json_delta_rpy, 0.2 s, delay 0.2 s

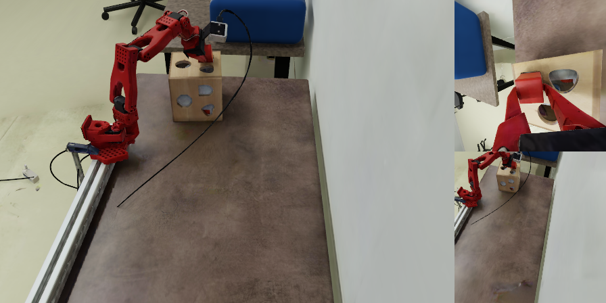R 166 264 161, 30 44 -85, 9 -90 -43, 38. Camera 341 -739 728, -8 74 -67, 99 11 -1

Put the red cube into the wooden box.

{"arm": {"position": {"x": 2.2, "y": -2.5, "z": 2.5}, "rotation": {"roll": 0.3, "pitch": -0.2, "yaw": 0.0}, "grip": 0.42}}
